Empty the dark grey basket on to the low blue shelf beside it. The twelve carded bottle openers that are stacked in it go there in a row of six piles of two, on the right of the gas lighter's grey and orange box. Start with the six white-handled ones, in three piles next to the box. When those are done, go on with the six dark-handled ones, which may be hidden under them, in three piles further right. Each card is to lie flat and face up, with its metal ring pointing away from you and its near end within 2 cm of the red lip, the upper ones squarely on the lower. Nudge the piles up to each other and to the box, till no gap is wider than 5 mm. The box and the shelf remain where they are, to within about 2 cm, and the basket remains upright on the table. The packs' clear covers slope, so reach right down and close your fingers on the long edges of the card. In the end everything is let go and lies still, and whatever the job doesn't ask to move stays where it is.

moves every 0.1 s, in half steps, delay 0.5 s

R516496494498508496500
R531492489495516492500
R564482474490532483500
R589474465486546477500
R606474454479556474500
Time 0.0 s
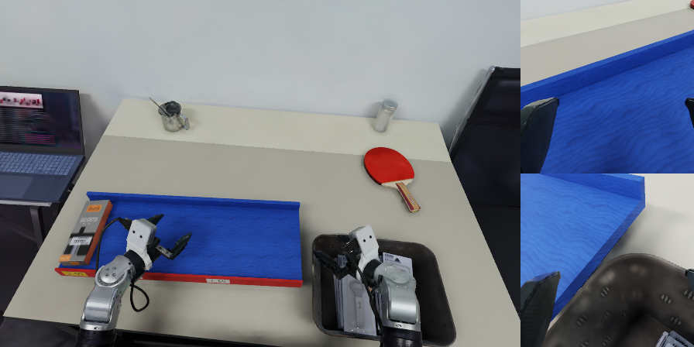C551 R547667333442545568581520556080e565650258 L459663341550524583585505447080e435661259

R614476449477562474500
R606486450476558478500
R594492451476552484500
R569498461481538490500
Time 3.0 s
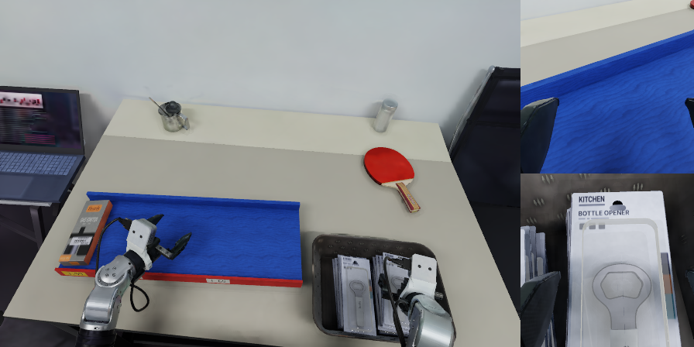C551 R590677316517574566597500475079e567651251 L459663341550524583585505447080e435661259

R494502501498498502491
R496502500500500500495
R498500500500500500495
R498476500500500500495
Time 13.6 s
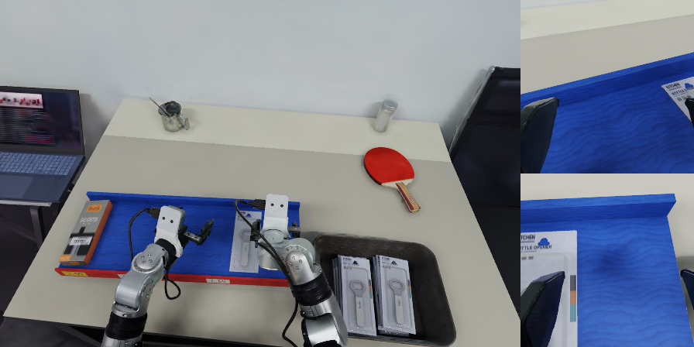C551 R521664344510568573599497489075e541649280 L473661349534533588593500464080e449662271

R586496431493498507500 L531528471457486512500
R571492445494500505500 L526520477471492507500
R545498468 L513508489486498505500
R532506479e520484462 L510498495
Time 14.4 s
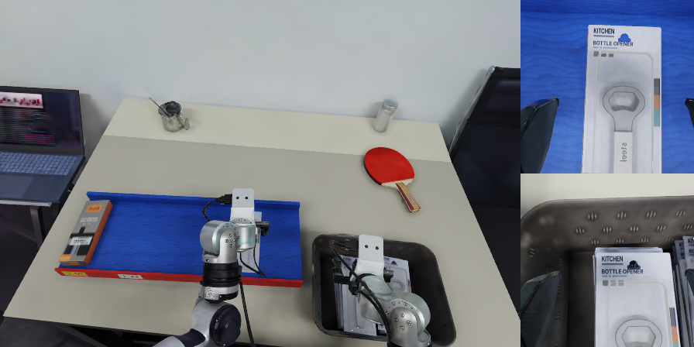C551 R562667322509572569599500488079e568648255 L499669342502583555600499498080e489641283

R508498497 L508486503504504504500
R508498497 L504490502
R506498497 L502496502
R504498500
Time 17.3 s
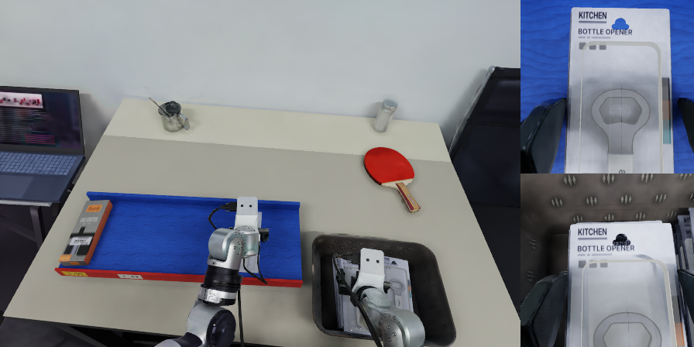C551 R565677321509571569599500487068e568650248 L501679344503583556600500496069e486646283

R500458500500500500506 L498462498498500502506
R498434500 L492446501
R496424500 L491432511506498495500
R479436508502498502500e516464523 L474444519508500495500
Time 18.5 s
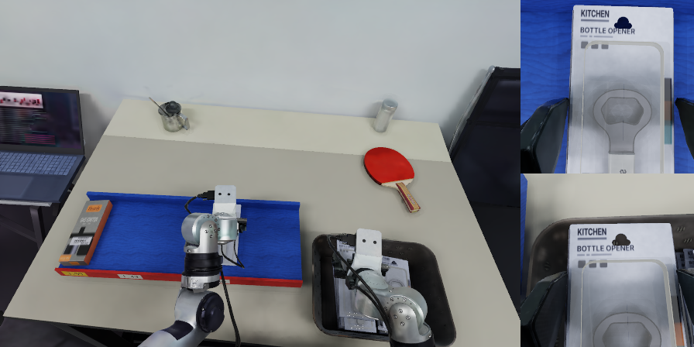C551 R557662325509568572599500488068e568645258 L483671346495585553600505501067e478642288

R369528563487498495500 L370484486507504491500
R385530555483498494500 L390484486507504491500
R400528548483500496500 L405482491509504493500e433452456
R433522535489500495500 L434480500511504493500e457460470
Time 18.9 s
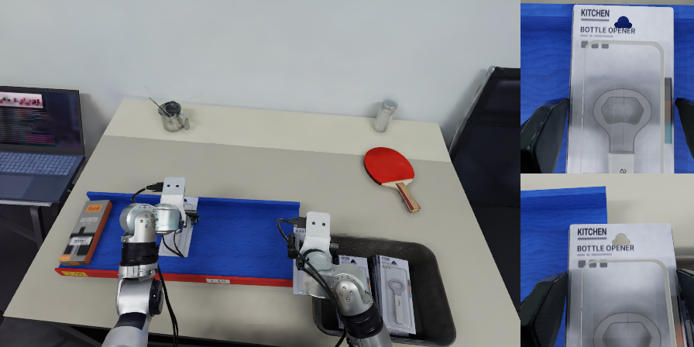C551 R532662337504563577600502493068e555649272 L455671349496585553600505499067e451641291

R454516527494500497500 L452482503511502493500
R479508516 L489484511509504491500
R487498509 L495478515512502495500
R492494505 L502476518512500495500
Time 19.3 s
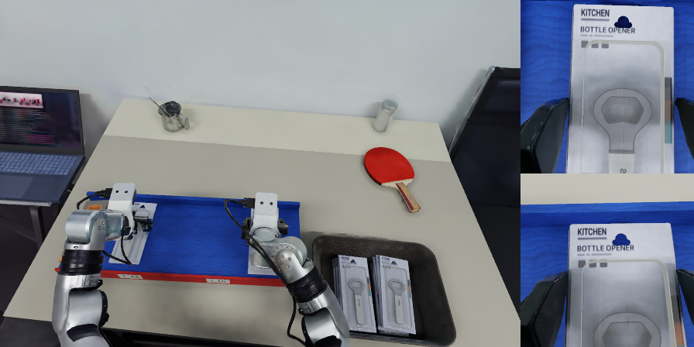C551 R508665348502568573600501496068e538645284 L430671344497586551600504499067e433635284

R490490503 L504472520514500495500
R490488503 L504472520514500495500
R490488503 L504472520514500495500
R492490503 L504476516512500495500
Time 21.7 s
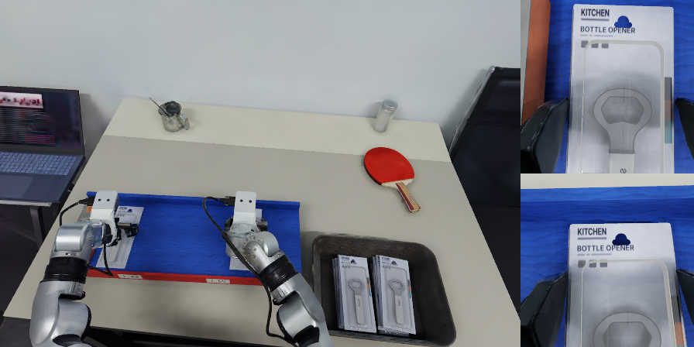C551 R500675352505572570600499494068e527642286 L422678345500583555600501498067e428634280

hold
hold
R500480500 L500480498
R500460500 L500458500
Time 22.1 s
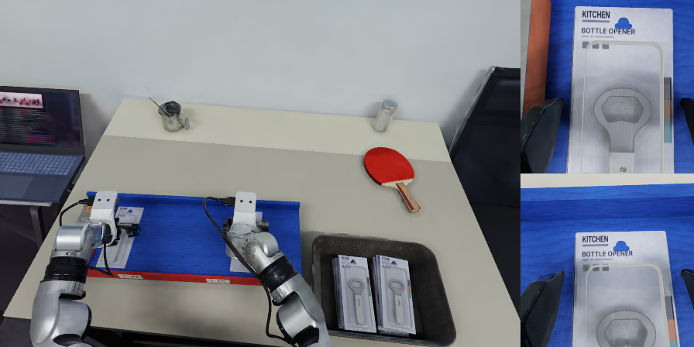C551 R500675352505572570600499493074e527642286 L422678345500584555600501498074e428634280

R504438498 L508436501
R510428497 L512430501
R529444489500500502500 L536450501502500500500
R545462484502500504500 L555466503506500499500
R578478472504502504500 L593480509510502497500
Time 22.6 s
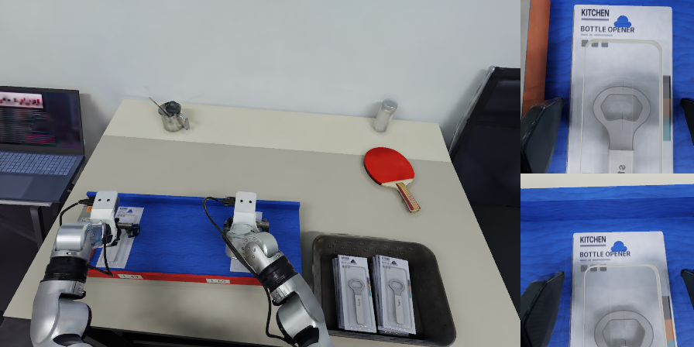C551 R501674352506571570600498493074e528641286 L422677344500584554600501498074e428634280

R599484466506504503500 L618484511514502497500
R623486458508504501504 L644486510516500496505
R632484453510504503500 L646482510516498498505e583556528
R640484450506504503505 L649488504508498499500e583534524
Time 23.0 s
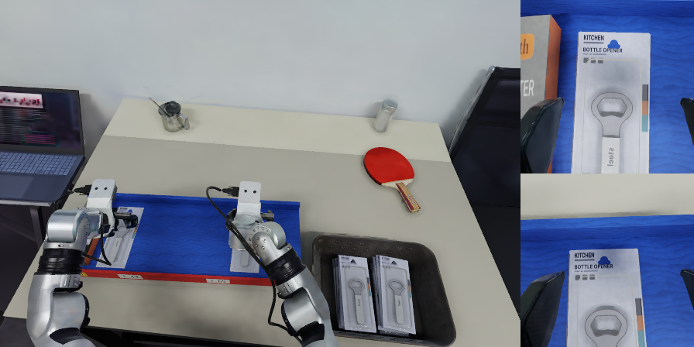C551 R505665351507571570600498492074e531640287 L425667345499584555600503499074e430631282

R638486451503504506500 L649494500
R640490448497504506500e574492437 L668506492492502499500
R641494446493506507500e568482435 L658508489488500501500
R645496444489506507500 L637514487484498504500
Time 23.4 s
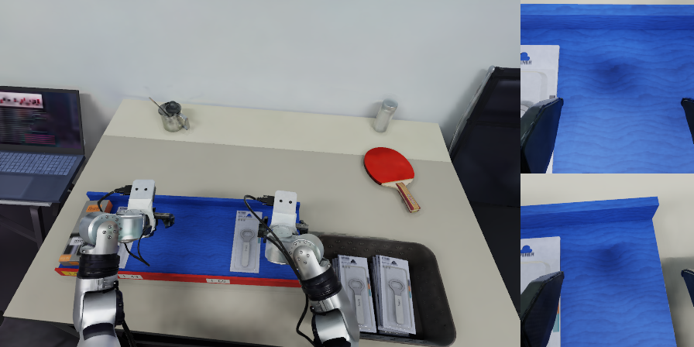C551 R526665345512570570599497486076e545645281 L448667347501580559600501497076e440641286

R651502441483508508500 L619518486484498506500
R635508445483508508500 L581514490488498505500
R624508450483510508500 L558510494492498505500
R597512461486508505500e529444467 L530504497
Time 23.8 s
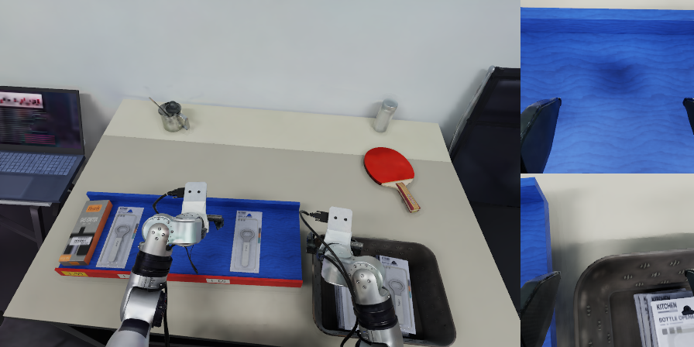C551 R556664334515571568598498482079e563644268 L481668346503581558600499496078e459645290

R577516466488508505500e520452474 L516498500
R544528480494504505500 L508494501
R529538487496504502500 L508492501
R518524494 L508490501
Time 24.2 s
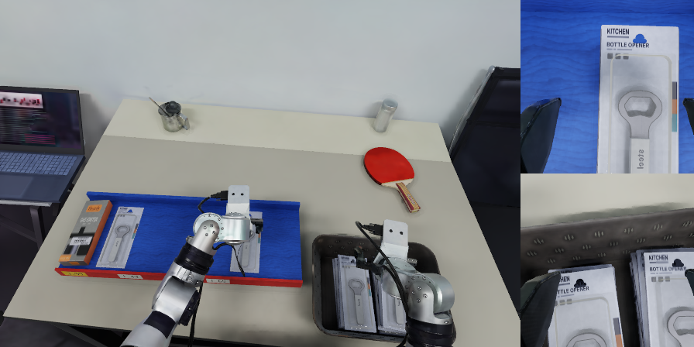C551 R577665326514578561598499479079e571638260 L497670344501586551600500497078e470642292

R514506497 L508490501
R512498495 L508492501
R510496497 L506496501
R510496495 L502498500
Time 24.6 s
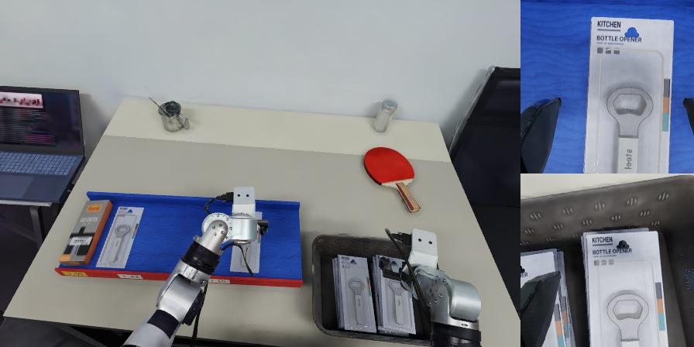C551 R588669321514582556597500476079e575631256 L499672343500587549600501499078e472640292

R510496495 L502500500
R508496497
R506494499
R504496500
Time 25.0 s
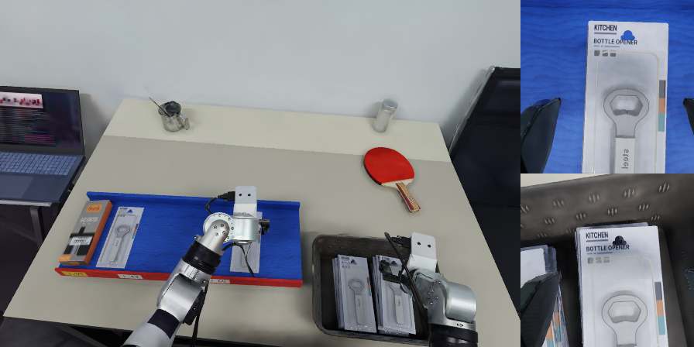C551 R589671321514582555597500476079e575632255 L499671344500586550600501498078e473640292

hold
hold
hold
R498514496500496500500 L502512498
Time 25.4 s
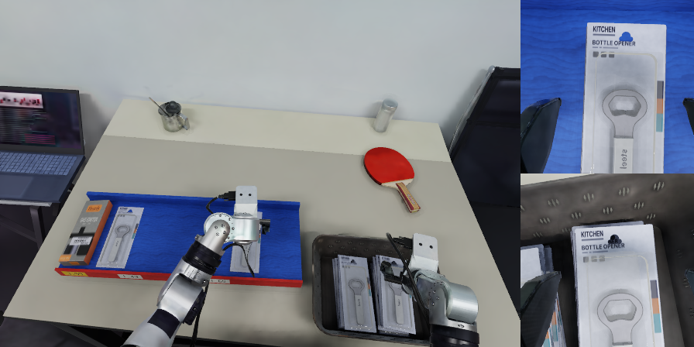C551 R590671320515582555597500475079e575632255 L500671344500586551600502498078e473640292

R493526495500492500500 L506524497500504500500
R492538497502490500500 L504538498
R490542501502490498500 L504542498
R490538503500494500500 L498538498
R492530505 L498532498
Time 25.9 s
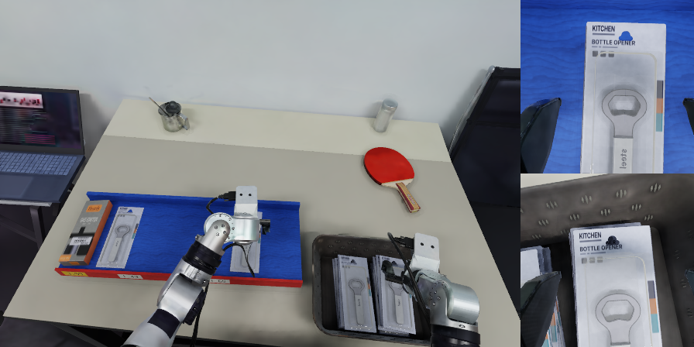C551 R590671320515582555597500475079e575632255 L500671344500586551600501498078e473640292

R496520502 L498520500
R498512500 L496512500
R496508498 L496510498
R496506498 L496510496
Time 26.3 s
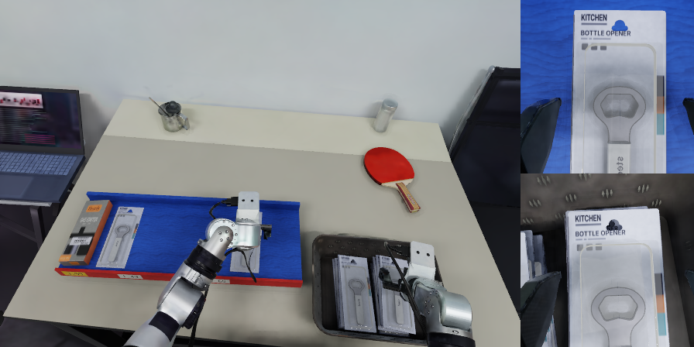C551 R590677319512582556598500478079e575634253 L501676343501586551600501496078e473642291

R496504500500498500495 L496508496498500502495
R494504501500498500495 L496508496498500502495
R496504500500498500491 L496508496498500502491
R496502500500500500491 L496508496498500502491
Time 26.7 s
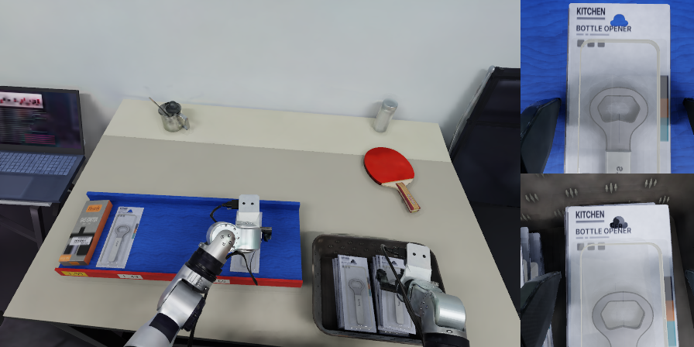C551 R589680319512582556598500479079e574635253 L501678344502586551600501496078e473643291

R498502500500500500491 L494508497498500502491
R498500500500500500491 L494506497498498502491
R500500500500500500491 L494506497498498502495
R500500500500500500495 L494506499498498502495
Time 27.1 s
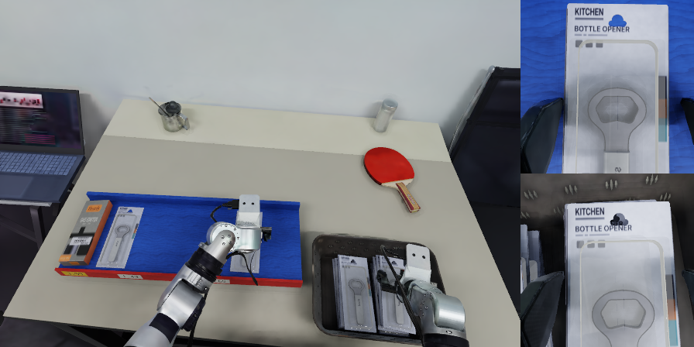C551 R589680319512582556598500479073e574636253 L502679344503586552600500495072e473643291

R500500500500500500495 L494506499498500502495
R500480500500500500495 L494486499498500502506
R500458500500500500506 L496464498
R500430500 L490448501
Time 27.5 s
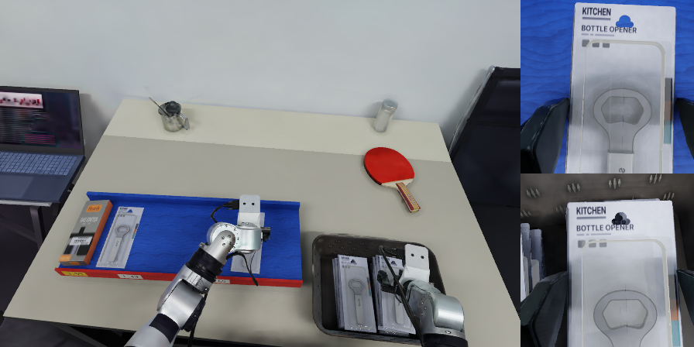C551 R589681319512582556598500480068e574636253 L502679344503585552600500495067e473643291

R498412502 L497432506503500492500
R487422507 L481438516507502489500
R475438512502498502500 L468452521511504489500
R454464525504498502500 L427466531513504491500
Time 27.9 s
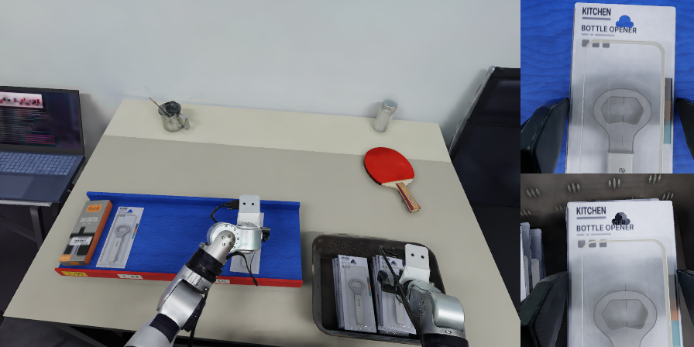C551 R589680319512582556598500480068e574635253 L500678343500586551600503496067e472643291

R439482532506496499500 L401472536515504491500
R407492553510494499500 L377472536515504491500
R390488567514494497500e469532553 L375472532515506491500
R368490573514492499500e456530565 L367474521511506491500
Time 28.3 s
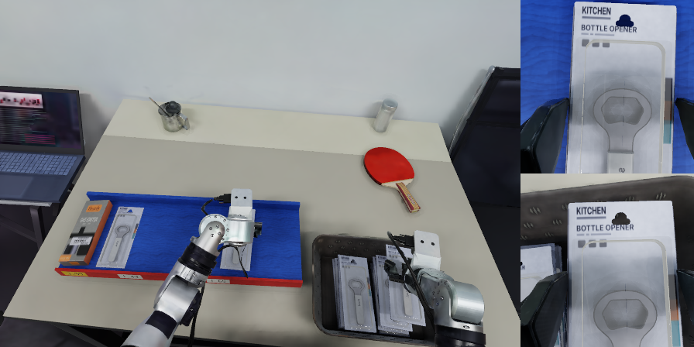C551 R588666321512582557598499480068e575630255 L494673343497587549600505497067e469642292

R366494571512492497500 L364476509507506491500
R352504565506490499500 L367480493501506492500
R357502558504494498500 L368482485497506494500
R354508546498494498500 L384486481495504494500
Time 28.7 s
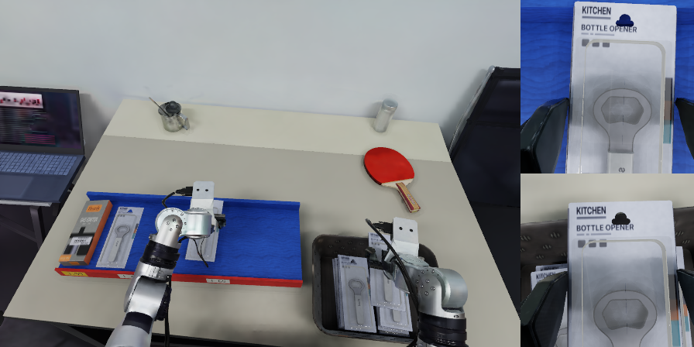C551 R575663328511579560598500482068e571634262 L471672348496585553600505499067e455642292

R355514538494496497500 L396486484497504494500
R358516528491496495500e390502551 L431484495501504494500
R359518520489496495500e386492543 L450482501504504496500
R377516514487498495500 L483482508506504495500
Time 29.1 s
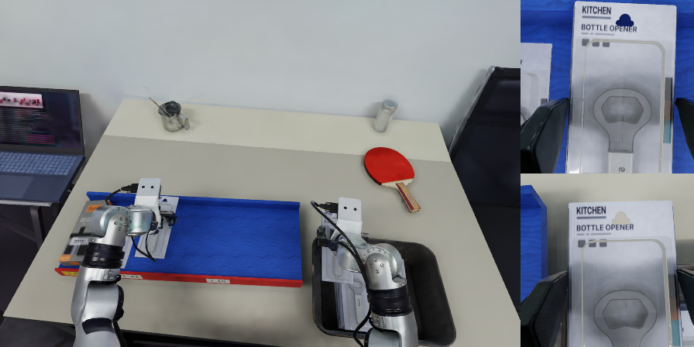C551 R549663341507575566599501489068e561639274 L442670348497585553600504499067e438636287

R399512514489500495500 L495480513508502495500
R427512509493498495500 L508480515510504495500
R446510507495498494500 L506478518510502495500
R474500504 L510476517512504495500
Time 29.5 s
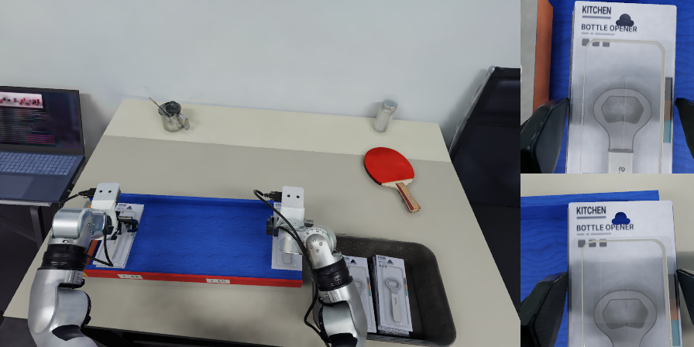C551 R520666347502578563600502494068e544640284 L423671342498588547600503499067e429628282

R486496503 L508478515510502495500
R494492503 L509482513508502495500
R494492503 L507488509506502497500
R492490503504498496500 L505494506
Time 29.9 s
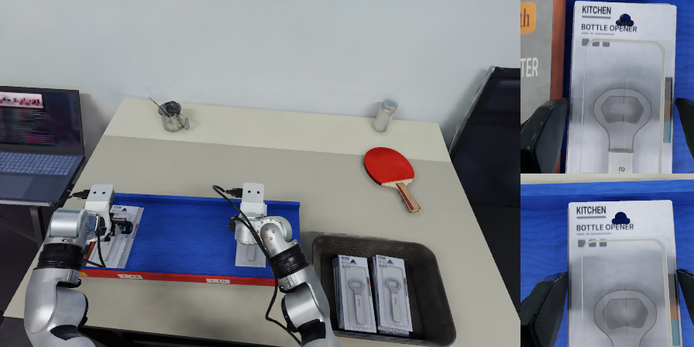C551 R503669348502582557600501495068e529637289 L421671342498589546600503499067e429627282

R492490503504496498500 L502496502
R494492503 L502500500
R496496502
R496496502
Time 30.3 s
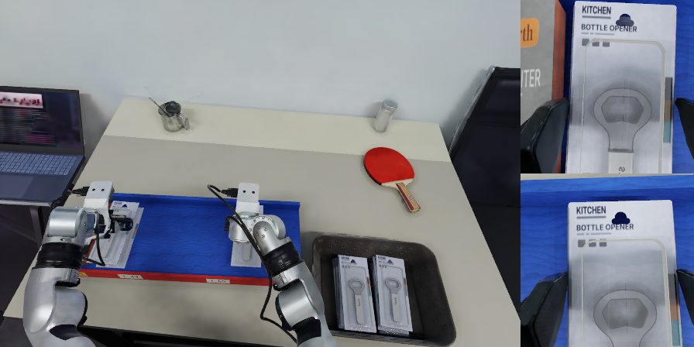C551 R501669348502583556600501495068e527635289 L421669343499587549600502498067e429627282

hold
hold
hold
hold
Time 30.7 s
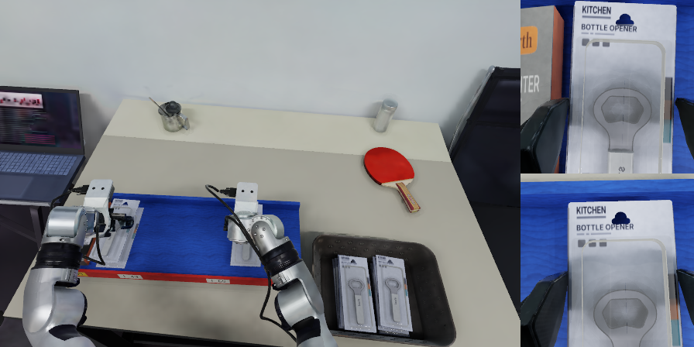C551 R500669349503582557600500495068e526635289 L422668344500586551600501497067e429626282

R502518500500504500500 L498516502500496500500
R502536500500506500500 L498532504
R502544500 L499536506
R502542500 L496532504
R502526500 L496518502
R502514500 L496508502
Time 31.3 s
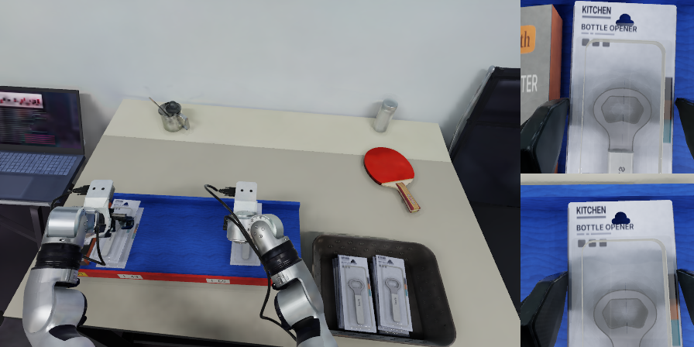C551 R500669349503582557600499496068e526635289 L422669344500586550600501497067e429627282

R502506500500500500514 L498502500500498500514
R502506498500502500506 L498502500498498500506
R502506498
R502504498
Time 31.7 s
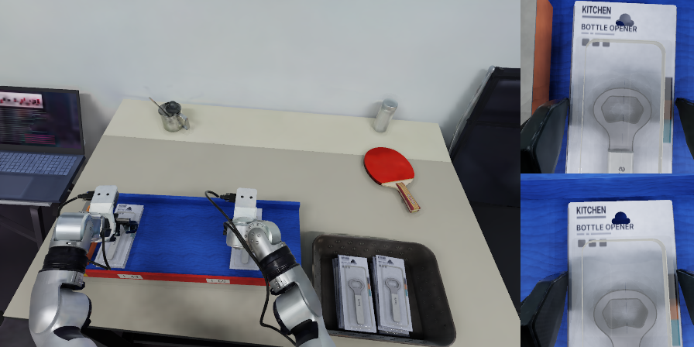C551 R500675349504582558600499494068e526637288 L422675344500586550600501498067e430630282

L496502498
hold
hold
R500482500 L500480500
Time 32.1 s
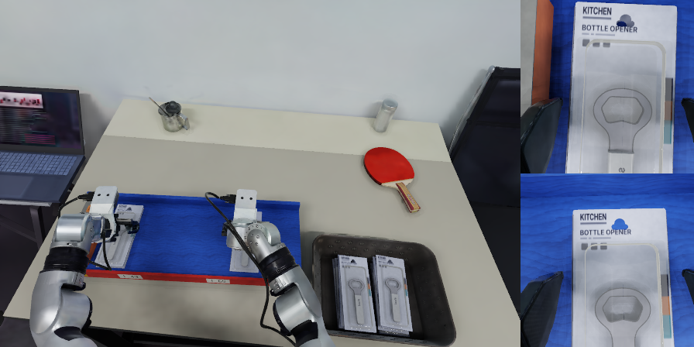C551 R500676349504582558600500494075e526638288 L422675345500586551600500499075e430630282

R500462500 L500460500
R502442500 L510446499502500500500
R506432499 L520444500
R524444494504500502500 L546460502508500499500
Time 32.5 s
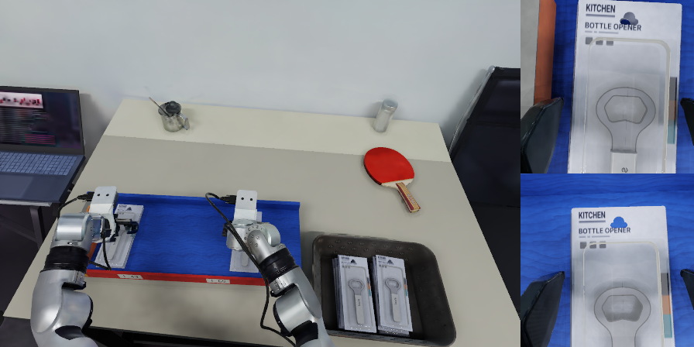C551 R500676349504581558600500493074e526638288 L421676344499587550600501500074e430630283

R541460490508500501500 L565474506512500499500
R567476486516498500500 L605486508520504496500
R585482482520500500500 L630482514526504496500
R610486471524500502505 L648482512528502495505
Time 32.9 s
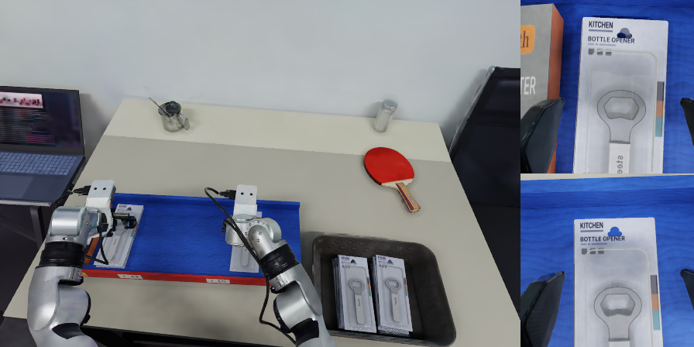C551 R501669349506581558600498493074e527637288 L422669345499586550600501500074e430628283

R623484466526498501505 L648478510528500495505e562562516
R630484453522498500505 L649486502520498498500e568546516
R621486444516498502500e585528423 L650498498512498499500
R616492433507498505500e579514418 L662514488502502500500
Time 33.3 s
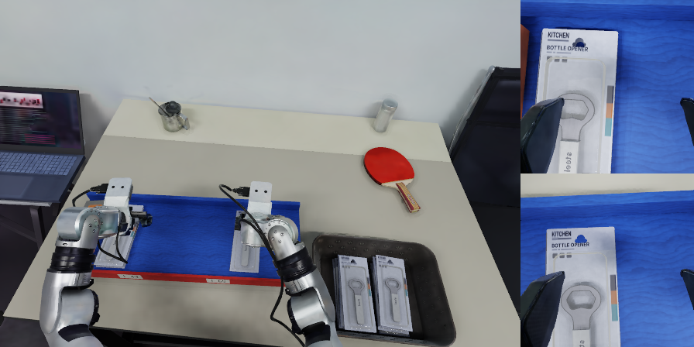C551 R511665347508578562600498491074e534640287 L435667345498583555600503499074e433633284

R617494426503500506500 L651514487500498502500
R604496430498500504500 L629516486496498502500
R587496439 L607518488494496505500
R564502456498500504500 L575514491
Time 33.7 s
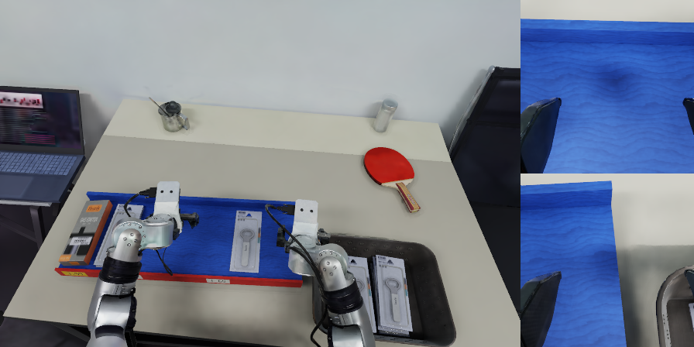C551 R536665340511570570599497488079e552648276 L463666347500575566600501498078e445645287

R555508467e533480445 L556512495
R538518480e524486456 L526506498
R525526490 L514500499
R508520499 L508496499
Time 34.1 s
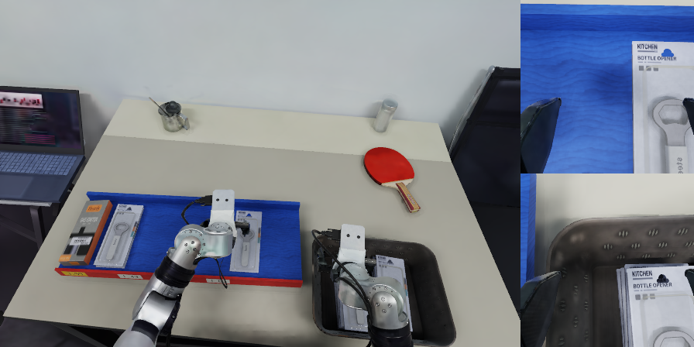C551 R556666327510571570599498488079e564649261 L491669344503576564600500497078e462648289

R510508499 L508496499
R510502497 L508496499
R508502495 L508496499
R508502495 L508496499
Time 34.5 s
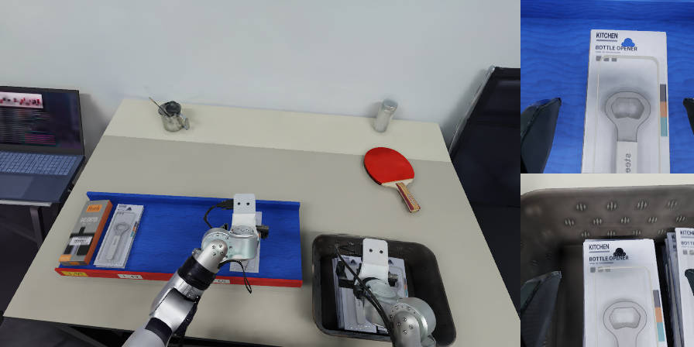C551 R564669321509572569599499488079e569647253 L499671343500578563600501499078e469647289

R508500497 L506498499
R508500497
R506498499
R506500499
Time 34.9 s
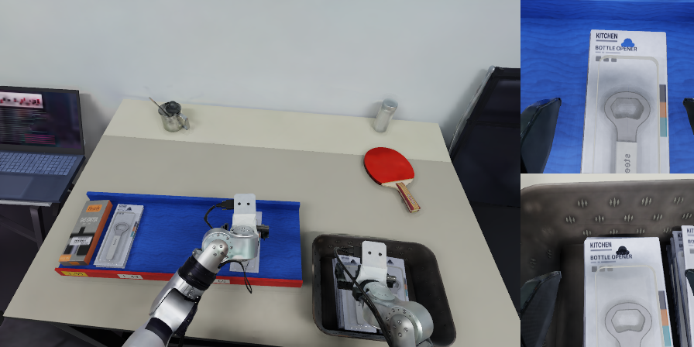C551 R564670321508571570599500488079e569648251 L499671343500577563600502499078e469647289

hold
hold
hold
hold
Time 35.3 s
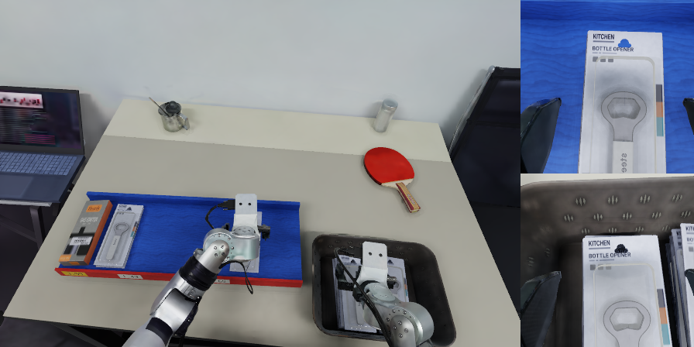C551 R564671321509572569599500488079e569648251 L500671343500577564600502498078e469647289

hold
R501512506500498500500 L502520500500504498500
R501526512500494500500 L506542497
R501540510 L502552498
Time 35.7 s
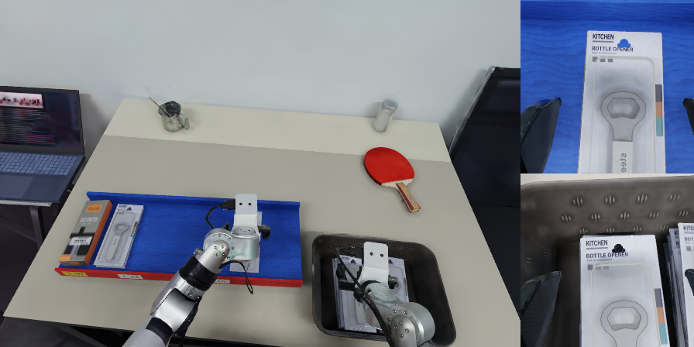C551 R565671321509572569599500487079e569648251 L500671343500577564600502498078e469647289

R499550506 L500548498498502502500
R498542504 L498532498
R498534504 L494518499
R496520502 L496510498
R496512500 L494510499
R494506499498498502495 L494510499498498500495
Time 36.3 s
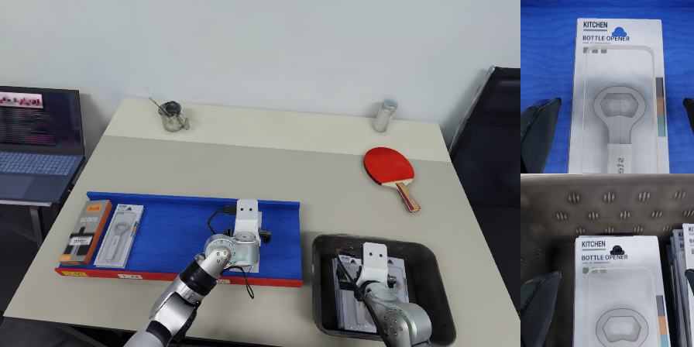C551 R565675322507571570599500489079e569649250 L501676343502577564600501496078e468649288

R494506499498498502495 L496508498498498500495
R494504499498498500491 L494508499498498500491
R496504498498498500491 L496508498498498502491
R496502498500498500491 L496506496498500502491
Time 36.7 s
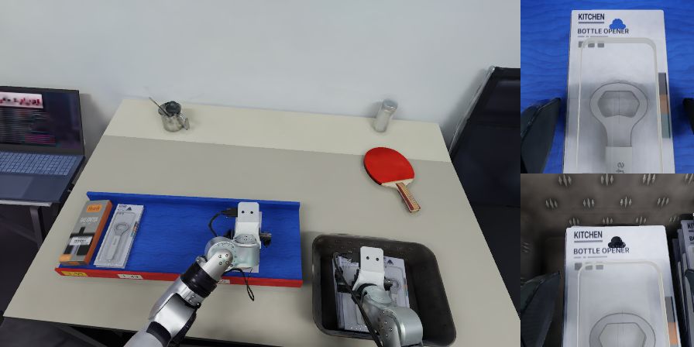C551 R566680323508571570599500489079e568650249 L501678343502577564600501495078e468650288

R496502500500498500491 L494506497498500502491
R498500500500498500491 L496506498498500502495
R498500500500498500495 L496506498498498502495
R498498500500500500495 L496506498498498502495
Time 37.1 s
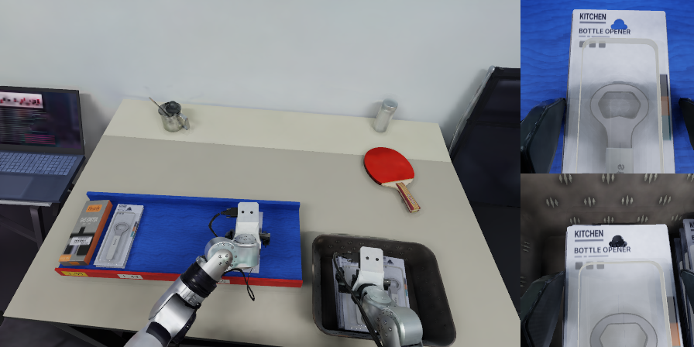C551 R565680322507572569599500490071e568650249 L501679343503577564600500495070e468650288

R500476500500500500495 L496484498498500500506
R500454500500500500506 L498466498
R498426500 L494450499
R498412500 L498434504504500496500
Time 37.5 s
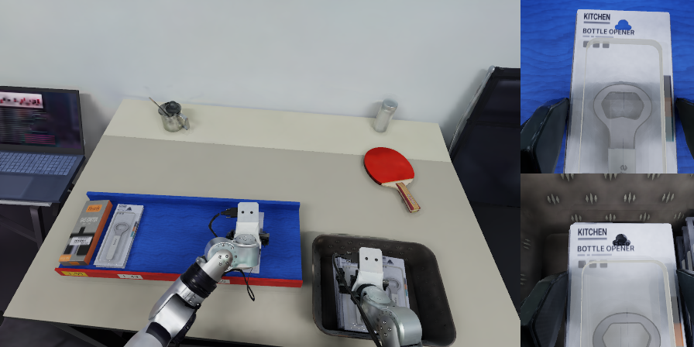C551 R565680322507572569600500490068e568650249 L501679343503577564600500495067e468650288

R482424506502498502500 L487438507509502493500
R471442513502498502500e509468527 L471454507509502493500
R448470527506500501500e497486530 L434468508513502493500
R427490537508500503500 L411476511515502492500
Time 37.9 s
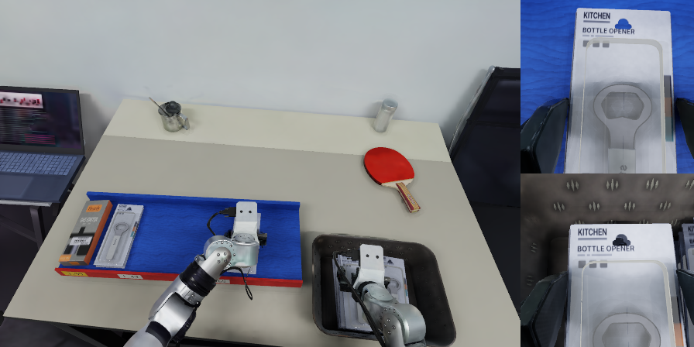C551 R565676323507572569600500490068e568649251 L499678343499578562600504496068e468649288

R393502557512498503500 L384476509515504492500
R374500570514496501500 L380472508513506491500
R360506574510498497500 L374472504507506491500
R364514571504502496500 L375474500501504490500
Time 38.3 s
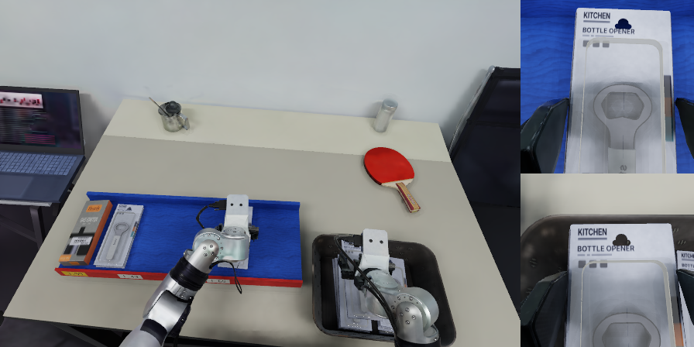C551 R562662325508570571600498491068e569645258 L492671343498577563600505497068e463648289

R364522565493502495500 L391478498497504490500
R363528561487502495500 L405482497495502490500
R378530550485502495500 L432486501497502492500
R395532540483502496500 L450486503499500492500
